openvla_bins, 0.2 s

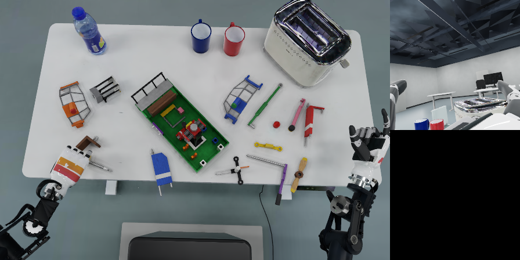R 467 -28 809, -32 -91 -26, 88 -39 27, 105, tips -6 68 201, -8 195 210, -16 119 145, -37 123 145, -55 128 144. L -362 105 974, -9 -6 99, 43 -90 -2, 54, tips -16 108 186, -13 188 188, 1 134 131, 21 141 129, 39 150 128. Camera 1023, 0 -29 -96

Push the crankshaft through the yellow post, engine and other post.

128 128 128 128 128 128 253 128 128 128 128 128 128 128 128 128 128 128 128 128 128 128 128 128 128 128 128 128 162 128 127 128 128 128 128 128 128 128 128 128 128 128 128 128
